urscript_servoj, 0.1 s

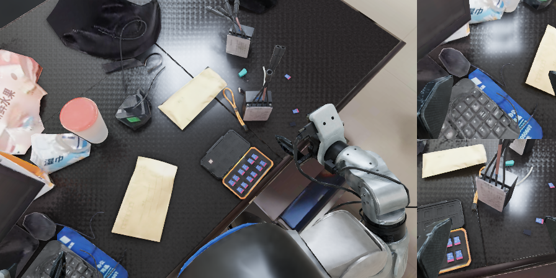R joints 20 -25 -58 -59 50 78 20, 196 -277 144, 84 1 -54, 1 -100 0, 82. L joints 1 48 50 -39 -1 82 -82, 230 277 164, 73 -35 -59, -37 -93 9, 82. Camera 85 13 722, 30 -19 -93, -54 -84 0
servoj([0.3565, -0.4400, -1.0195, -1.0243, 0.8727, 1.3577, 0.3435]) # right
rq_move(0) # right
servoj([0.0099, 0.8405, 0.8697, -0.6779, -0.0229, 1.4331, -1.4247]) # left
rq_move(0) # left

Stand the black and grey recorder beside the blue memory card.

servoj([0.3648, -0.4052, -0.8656, -1.0370, 0.9827, 1.2742, 0.0367]) # right
